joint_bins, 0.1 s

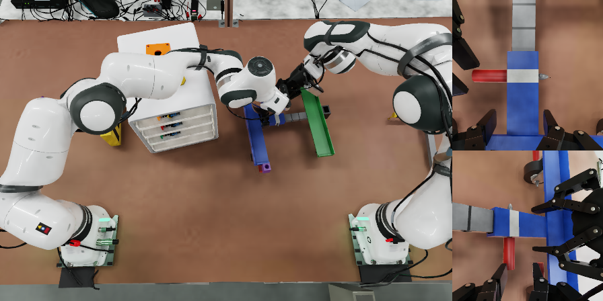R joints 29 30 -10 -112 59 116 148, 474 -177 90, -36 62 -70, -10 72 69, 36. L joints -27 58 -44 -79 43 128 4, 403 -128 72, 3 -16 -99, -99 -13 -1, 62. Camera -98 20 1039, 36 0 -93, -1 -100 -1

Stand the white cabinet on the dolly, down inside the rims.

123 130 130 135 128 120 109 103 137 118 123 121 123 125 131 178
